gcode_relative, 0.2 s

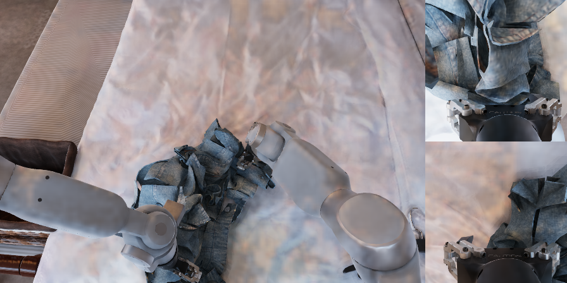R 756 27 62, 49 30 -82, -87 19 -45, 100. L 332 116 65, 2 -9 -100, -13 -99 8, 100. Camera 108 -31 990, 56 14 -81, 24 -97 0

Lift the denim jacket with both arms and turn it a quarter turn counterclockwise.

T1 G91 G1 X0.0 Y-0.8 Z1.4 A0.0 B0.0 C0.0 S100.5
T2 G91 G1 X0.0 Y0.0 Z0.0 A0.0 B0.0 C0.0 S100.9
